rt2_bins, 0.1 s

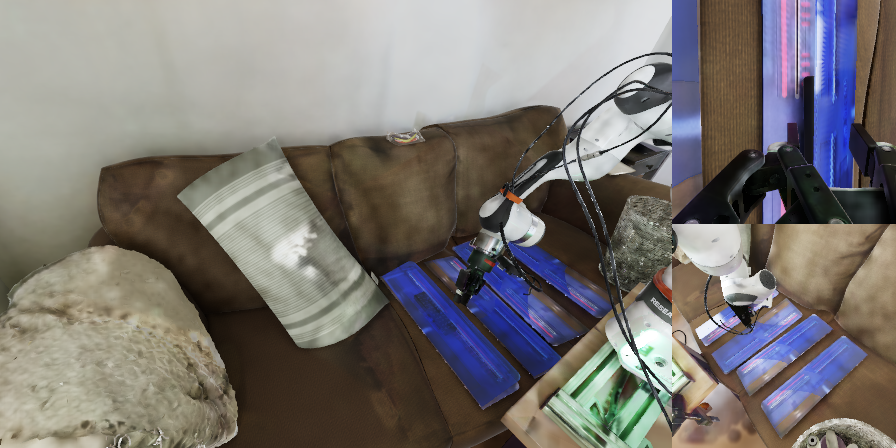R 365 20 109, -22 61 -76, 8 79 60, 42. Camera 2 738 883, 68 -44 -59, -51 -86 5

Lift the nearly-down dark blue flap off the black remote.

0 128 128 128 128 128 128 134
